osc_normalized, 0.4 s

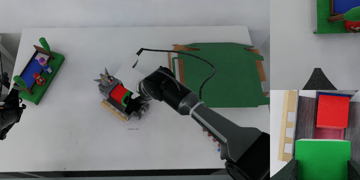R 303 14 133, 20 32 -93, 84 -54 -1, 46. L 253 361 160, 46 10 -88, 85 -33 41, 0. Camera 4 -3 850, 42 1 -91, 0 -100 -1

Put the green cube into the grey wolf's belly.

[0.052, 0.019, -0.105, 0.000, -0.005, -0.040, 0.95, 0.000, 0.000, 0.000, 0.000, 0.000, 0.000, 1.00]
